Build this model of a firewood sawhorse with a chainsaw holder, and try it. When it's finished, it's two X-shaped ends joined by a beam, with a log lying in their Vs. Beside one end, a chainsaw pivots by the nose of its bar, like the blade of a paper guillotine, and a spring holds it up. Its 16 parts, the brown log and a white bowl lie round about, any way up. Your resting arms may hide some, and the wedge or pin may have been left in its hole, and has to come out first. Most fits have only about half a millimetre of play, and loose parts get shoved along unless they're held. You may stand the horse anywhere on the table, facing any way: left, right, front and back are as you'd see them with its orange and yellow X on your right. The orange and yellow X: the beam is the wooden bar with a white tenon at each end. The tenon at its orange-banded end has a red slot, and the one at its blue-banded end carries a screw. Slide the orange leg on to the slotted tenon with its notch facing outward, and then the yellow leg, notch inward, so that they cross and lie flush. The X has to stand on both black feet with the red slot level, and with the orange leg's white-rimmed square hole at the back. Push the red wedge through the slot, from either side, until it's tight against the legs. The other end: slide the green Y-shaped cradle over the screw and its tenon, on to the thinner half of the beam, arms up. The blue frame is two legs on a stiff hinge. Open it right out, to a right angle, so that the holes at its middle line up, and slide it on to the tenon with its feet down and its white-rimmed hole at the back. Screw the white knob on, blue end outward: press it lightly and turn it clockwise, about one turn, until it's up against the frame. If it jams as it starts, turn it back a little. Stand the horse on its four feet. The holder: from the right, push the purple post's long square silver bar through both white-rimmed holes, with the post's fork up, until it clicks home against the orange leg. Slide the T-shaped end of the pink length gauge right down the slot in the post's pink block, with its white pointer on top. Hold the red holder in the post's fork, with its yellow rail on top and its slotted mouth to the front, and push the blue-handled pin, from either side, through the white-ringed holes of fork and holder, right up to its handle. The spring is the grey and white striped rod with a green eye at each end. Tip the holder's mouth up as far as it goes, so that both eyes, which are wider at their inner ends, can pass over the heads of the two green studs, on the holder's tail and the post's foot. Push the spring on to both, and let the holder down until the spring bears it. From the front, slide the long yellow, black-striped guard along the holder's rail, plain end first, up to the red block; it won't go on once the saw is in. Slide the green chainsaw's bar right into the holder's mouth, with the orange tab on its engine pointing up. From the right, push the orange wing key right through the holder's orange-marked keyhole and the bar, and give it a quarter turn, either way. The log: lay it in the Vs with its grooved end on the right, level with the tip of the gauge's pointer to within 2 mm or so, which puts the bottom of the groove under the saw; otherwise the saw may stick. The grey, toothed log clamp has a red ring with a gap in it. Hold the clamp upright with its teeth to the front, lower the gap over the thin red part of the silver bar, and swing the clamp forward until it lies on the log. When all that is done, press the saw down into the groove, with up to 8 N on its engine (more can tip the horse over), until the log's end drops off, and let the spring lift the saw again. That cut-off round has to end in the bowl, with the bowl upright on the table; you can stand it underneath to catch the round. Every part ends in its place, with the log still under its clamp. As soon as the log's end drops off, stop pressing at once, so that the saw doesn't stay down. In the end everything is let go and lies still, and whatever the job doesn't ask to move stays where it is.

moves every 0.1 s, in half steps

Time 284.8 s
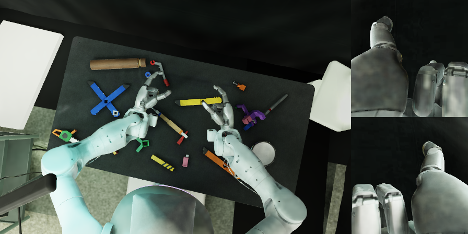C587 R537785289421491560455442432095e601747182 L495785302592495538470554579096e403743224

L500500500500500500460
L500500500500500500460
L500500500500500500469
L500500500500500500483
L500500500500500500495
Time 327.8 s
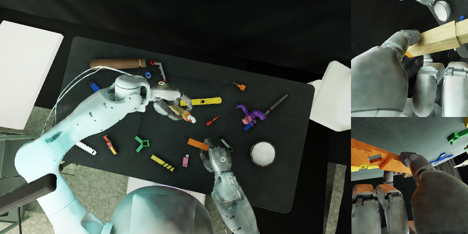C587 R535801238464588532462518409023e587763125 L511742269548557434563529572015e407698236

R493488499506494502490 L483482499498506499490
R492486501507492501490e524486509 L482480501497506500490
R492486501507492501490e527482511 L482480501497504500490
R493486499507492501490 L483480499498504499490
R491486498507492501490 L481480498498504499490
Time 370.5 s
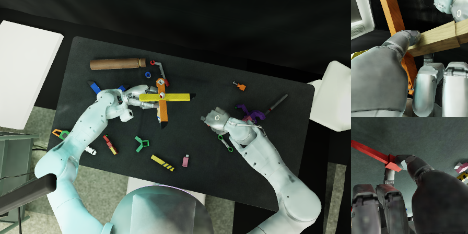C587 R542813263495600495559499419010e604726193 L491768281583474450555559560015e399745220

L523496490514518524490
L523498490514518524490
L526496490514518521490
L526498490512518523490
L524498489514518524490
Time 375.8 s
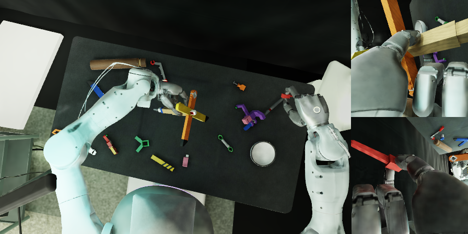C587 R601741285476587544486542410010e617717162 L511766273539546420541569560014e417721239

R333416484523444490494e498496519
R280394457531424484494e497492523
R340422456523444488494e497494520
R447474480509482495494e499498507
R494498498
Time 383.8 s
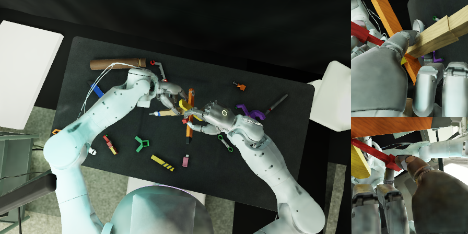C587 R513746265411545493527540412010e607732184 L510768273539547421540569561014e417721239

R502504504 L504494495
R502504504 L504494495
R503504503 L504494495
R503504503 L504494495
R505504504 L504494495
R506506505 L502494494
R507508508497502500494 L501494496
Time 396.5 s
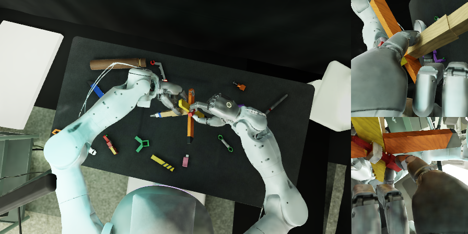C587 R519753271411545490530540414010e600745186 L511767273539547421541569560014e417721239

R502502501e505488504
R500502503e505488504
R503502503
R503502503
R500504503
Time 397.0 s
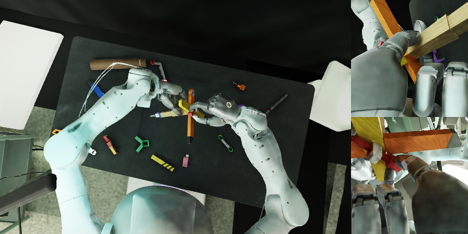C587 R519753271411545490530540414010e600744186 L511767273539547421541569560014e417721239

R500504503
hold
R502502501e503490503
Re506490502
R503502503
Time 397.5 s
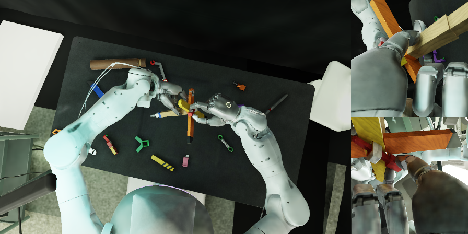C587 R518753271411545490530540414010e600744186 L511767273539547421541569560014e417721239

R503502503
R502504501
R502504501
R500502503
R500502503e503490503
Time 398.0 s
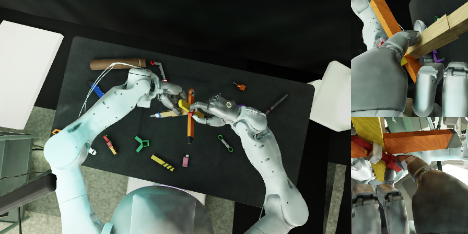C587 R519753271411545490530540414010e600745186 L511767273539547421541569560014e417721239

R502504501e503490503
R503506503
R506508505e487526494
R505510507e483532492
R500500500
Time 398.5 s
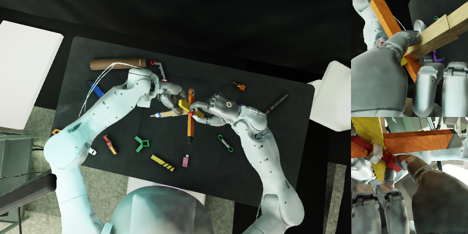C587 R519754271411545490530540414010e598748185 L511767273539547421541568561014e417721239

R500500500
hold
R502502501
R500500500
R500498497
R501500498
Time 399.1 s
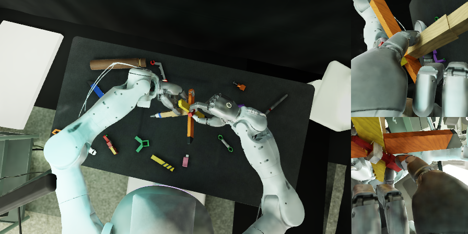C587 R519753271411545490530540414010e598748185 L511767273539546420541569560014e417721239

hold
hold
R502500501499500502520
R502500501499500502520
R500500500500500500512
hold
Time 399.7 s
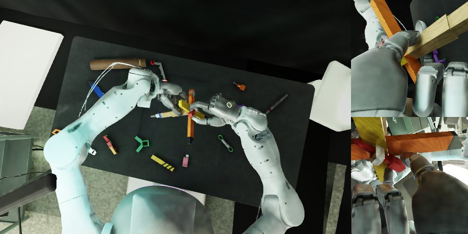C587 R519754271411545490530540413024e598748185 L511766273539546420542569560014e417721239

hold
hold
hold
R506488499500502500517
R510478498497504500517
R512476497496506499508
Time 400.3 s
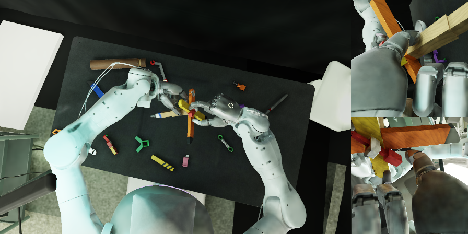C587 R520751271411545491529539413039e599748184 L511766273539546420541569560014e417721239

R512476497496506499500
R511474499
R511474499498504499500 Le500484503
R510480498498506499500 Le500482503
R509480502491510498500 L495502496508502506490
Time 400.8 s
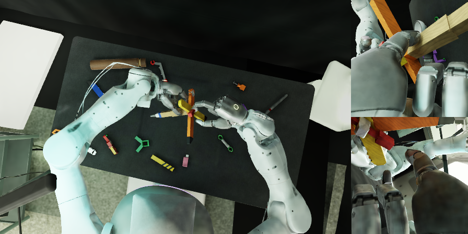C587 R523745270411546495524535409039e603745181 L510767272538548421541568561014e417718240

R508476506486516499500 L491508492516506513490
R508474506487518497500 L489508494517506514490
R505484504491512498500 L495504496509504508490
R510500500487514500500 L491506495515506510490
R516508500477520500500 L488512490525508517490
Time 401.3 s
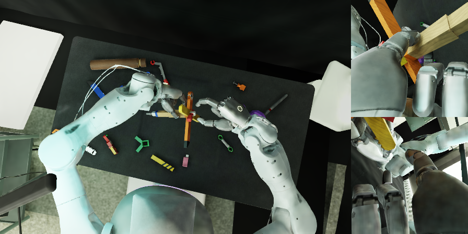C587 R525741272412547502509522403039e606742177 L508769271527564428536563569014e415714240

R515516497477518500500 L485512490527508521490e493462499
R515522494479514501500 L485514490527510521490e496460502
R514522496480512502500 L486512492528510520490
R512522494483510502500 L486514489526510518490
R512524494484510500500 L485514490526510518490
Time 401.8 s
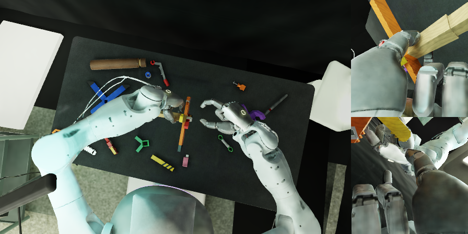C587 R529747271412547504498505400039e608741172 L504773268508582444533551579014e414708239

R512524494486510502500 L485514490528508520490e506462499
R512522494486508502500 L488516490528508520490e510456500
R511524496486508502500 L491516492529510518490
R509524495485508503500 L493520492529510515490
R511524493485508503500 L495522493529508515490
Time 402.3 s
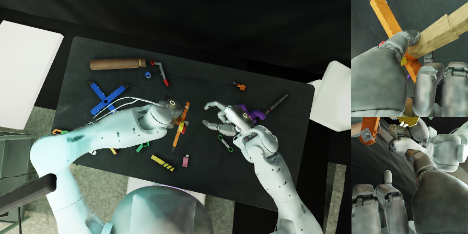C587 R532754269412546505488489401039e610740168 L501779266487595471532532589014e417699240

R511524493486508502500 L499524494527506511490e532460502
R509526495486508502500 L505524497525506507490e542444503
R510526498486508502500 L509520502522506505490
R508526496486508502500 L509522502519504502490
R508524496485506503500 L512522502517504501490e559450496
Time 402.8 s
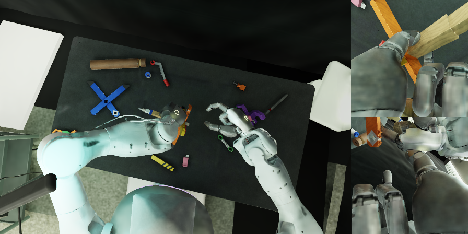C587 R535760268412546506482478404039e610740166 L502785265481598491535515592014e426690240

R508524496486506504500 L515518504514504498490e558460495
R507526498488506503500 L516518505511502496490
R507528498486506504500 L518518507508500493490
R504528498486506504500 L518518507508500491490
R503528500486506504500 L516518505508502491490e538488497
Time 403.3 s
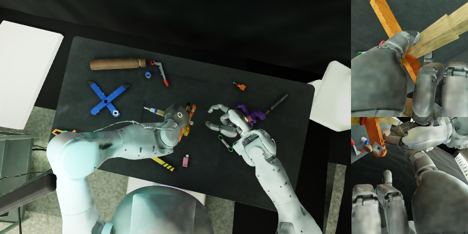C587 R537768267410544505477463410039e610741165 L507790267488599502537503593014e436686240

R502526501488506506500 L518518507506502492490e539488496
R502526501488506506500 L519514508506500492490
R502526501488504506500 L518516507505500491490
R500526503488504506500 L517518508505500491490e530504498
R497528503488504506500 L518518507505500491490e537500496
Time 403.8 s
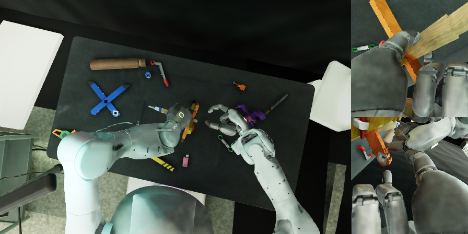C587 R537775268408540505475452416039e609743166 L512795269496600507537495593014e444687240

R497528503491504505500 L521516506508502491490
R496526505489504507500 L518518507508502491490
R496526505489502507500 L518516507505500491490
R495526503491502508500 L518516507505500491490e524512499
R493524505491502508500 L518516507506500492490e527510498
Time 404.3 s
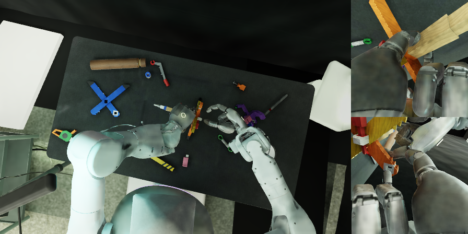C587 R536783269406535504475443422039e606746167 L517799271505599513536486592014e449690240

R495514503495502503500 L510510503
R496512502496502505500 L502504501
R496516505495502506500
R495516503495500503500
R496514502495500503500 Le511492496
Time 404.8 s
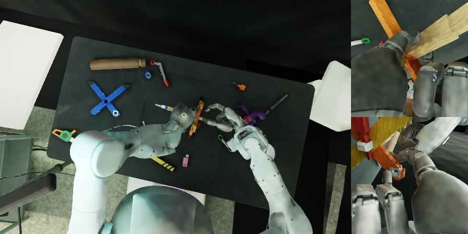C587 R535787270405532504476439425039e605749169 L518800272506599514536485592014e451691240

R497514503493502505500 Le514490496
R497514503495502503500
R496512502496500505500
R496510502
R496508502497500503500
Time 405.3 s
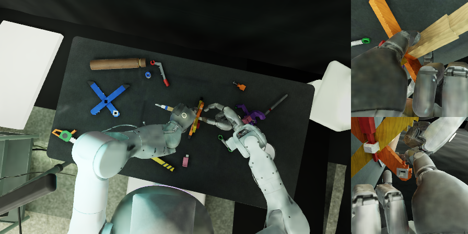C587 R535790271404529504478435427039e603751170 L518800272506599514536485592014e452690240

R497508503496502502500
R499508502496502502500
R499508502497500503500
R497508500497500503500 Le511494496
R497504500 Le511492496
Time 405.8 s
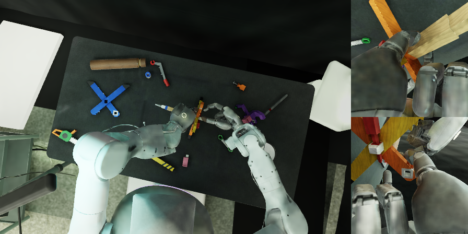C587 R535792271404527504478433429039e602752171 L518800272506599514536485592014e453690239

R499504502497500503500
R497506503
R496506502497500503500
R497506500
R499506502497502503500
